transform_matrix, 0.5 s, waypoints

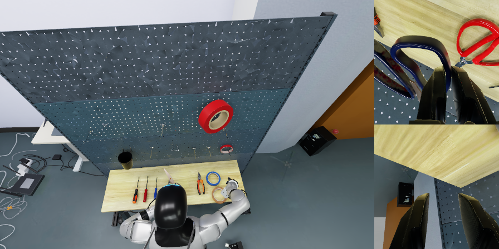R 301 -354 106, 48 -33 -81, 69 71 12, 30. L 250 54 75, 62 -24 -75, -17 88 -44, 7. Camera -91 -58 1198, 63 0 -77, -1 -100 -1
right matrix: -0.541 0.692 0.479 0.301 0.621 0.712 -0.327 -0.354 -0.567 0.121 -0.815 0.106; gripper: 0.030
left matrix: -0.765 -0.175 0.620 0.250 -0.400 0.883 -0.245 0.054 -0.505 -0.436 -0.745 0.075; gripper: 0.007

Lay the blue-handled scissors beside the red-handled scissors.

right matrix: -0.541 0.691 0.479 0.302 0.620 0.713 -0.328 -0.354 -0.568 0.120 -0.814 0.106
left matrix: -0.921 0.053 0.385 0.250 -0.030 0.978 -0.207 0.029 -0.387 -0.202 -0.899 0.049; gripper: 0.000
